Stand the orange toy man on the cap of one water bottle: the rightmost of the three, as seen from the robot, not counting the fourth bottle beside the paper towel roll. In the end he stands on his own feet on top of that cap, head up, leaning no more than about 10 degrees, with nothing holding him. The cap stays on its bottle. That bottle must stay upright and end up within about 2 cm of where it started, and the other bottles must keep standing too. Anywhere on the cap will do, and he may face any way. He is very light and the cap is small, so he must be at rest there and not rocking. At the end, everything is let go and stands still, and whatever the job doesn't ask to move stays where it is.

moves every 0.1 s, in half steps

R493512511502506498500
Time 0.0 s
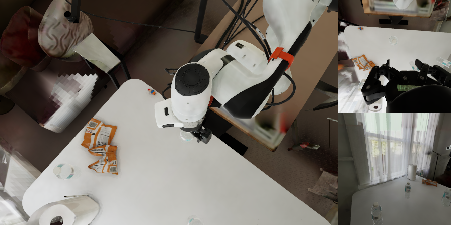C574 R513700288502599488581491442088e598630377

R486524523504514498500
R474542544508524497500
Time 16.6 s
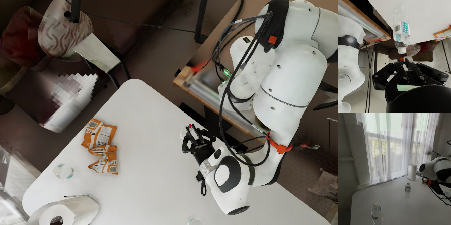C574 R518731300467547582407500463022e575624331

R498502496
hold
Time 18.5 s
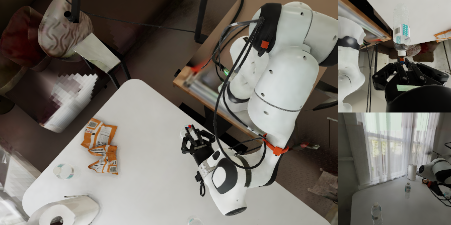C574 R517734300468546583407501463022e572624330

R498508498
R500506498
R500506498
R500506498
R500506498
R500506498
R500506498
R500506498
R500506498
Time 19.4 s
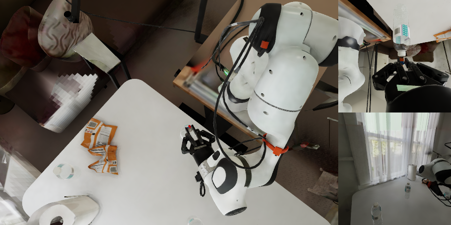C574 R517734300468547582407500463022e572624330

R500506500
R500504500
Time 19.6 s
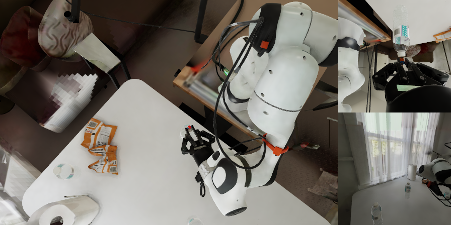C574 R517734300468547582407500463022e572624330

R500504502
R500502502
R500502504
R500502504
R500502504
R500502504
R500502504
R500502504
R500504504
R500504504
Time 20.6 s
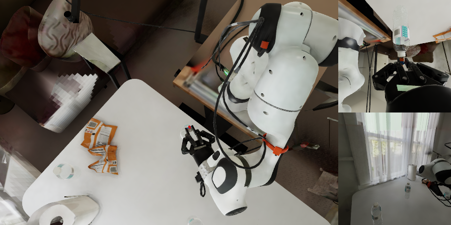C574 R517734300468547582407500463022e572624330

hold
hold
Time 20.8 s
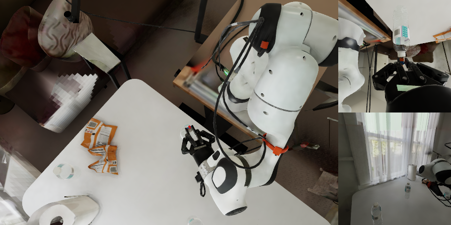C574 R517734300467547582407500463022e572624330

R500502502500500502514
R500502502500500500514
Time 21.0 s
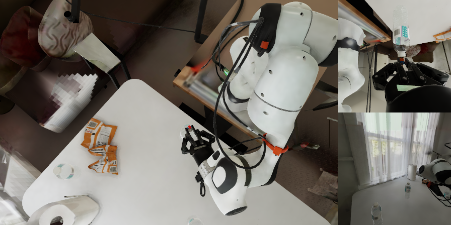C574 R517735300467547582407500463025e572624330

R500502502500500500522
R500500500500500500515
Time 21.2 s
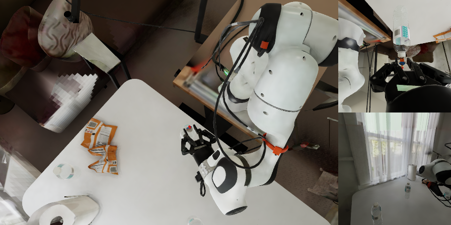C574 R517735300467547582407500463041e572624330

R500498500500500500511
R498496500500500500505
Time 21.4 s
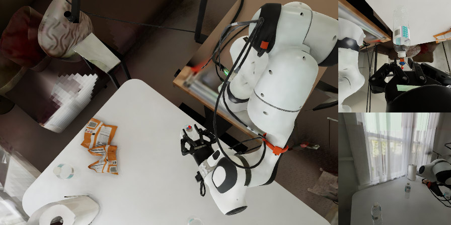C574 R517735300467547582407500463046e572624330

R503494490500500500513
R506490480500500500509
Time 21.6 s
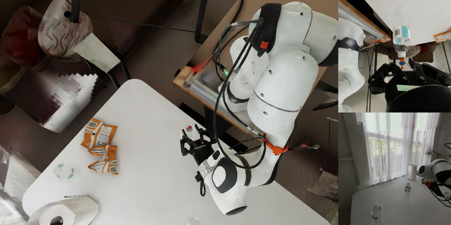C574 R517735300467547582407500463053e572624330

R514482461500500500521
R521474444500500500513
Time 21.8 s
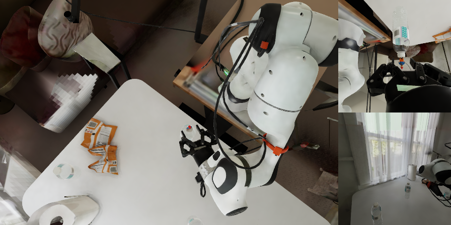C574 R517735298467548581407499463063e572624329

R528468432500500500525
R532464433504502500517
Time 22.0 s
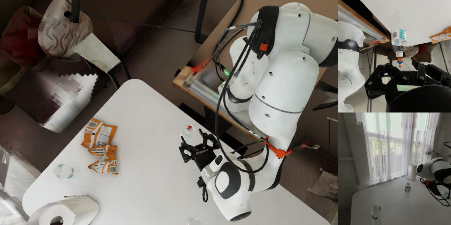C574 R518733294465549580408498461074e571624328

R533466443504504498513
R530470453504504496511
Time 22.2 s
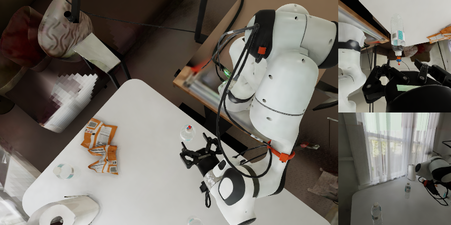C574 R520731290465549580408498461084e570625327

R528474460504506496500
R527474468504506496500
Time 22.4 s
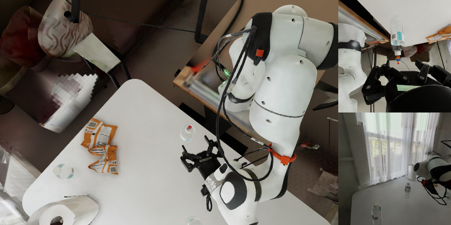C574 R520730288465549580408498461088e568625326

R527476472504506496500
R526478478504506496500
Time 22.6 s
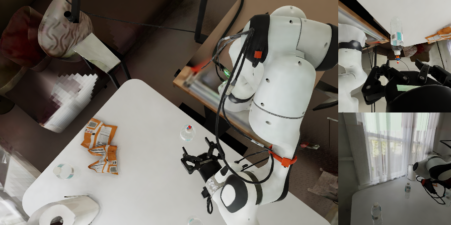C574 R520729286465549580408498461088e568626325

R526478480506506497500
R528478480506506497500
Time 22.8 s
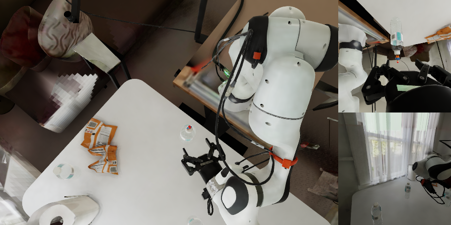C574 R521729285465548580408498461088e567626325

R528480480504506496500
R526480482504504496500
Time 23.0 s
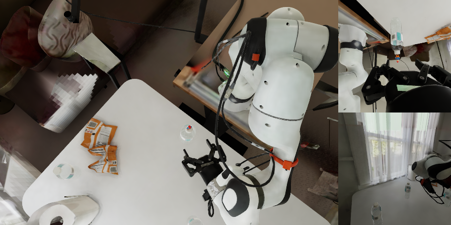C574 R521728284465548580408498461088e566626324

R525482486504504496500
R523482490504506496500
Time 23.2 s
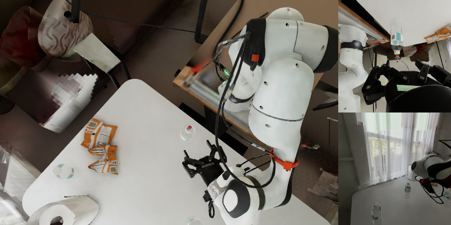C574 R522728283465549580408498461088e566626324

R523484492504506496500
R523484494504506496500
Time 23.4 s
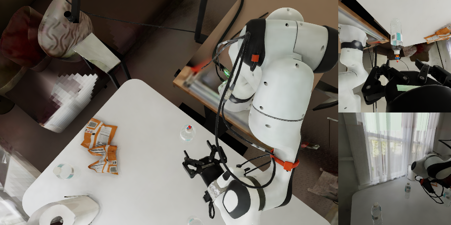C574 R522728283465549580408498461088e566626324

R523486494504506496500
R522486496504506496500
R522486496504506496500
R522486496504506496500
R522484496504506496500
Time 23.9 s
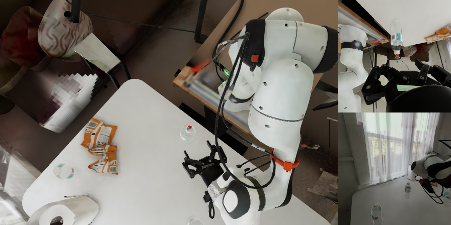C574 R522728283465548580408498461088e566626324

R522484496504506498500
R520488496504504498500
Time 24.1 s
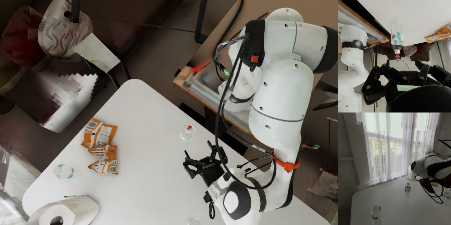C574 R522727283465548581408498461088e566626324

R518490496
R516492497502504496500
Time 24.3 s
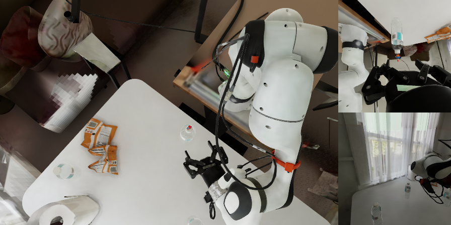C574 R522727283465548581408498461088e566626323

R514492497
R514492497
R514492497
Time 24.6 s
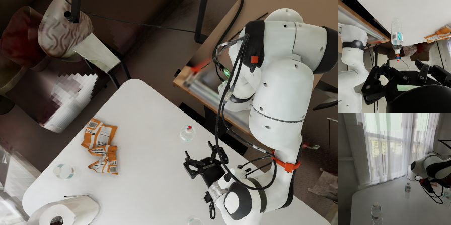C574 R523727282465548581408498461088e566627323

R514492499
R512492499
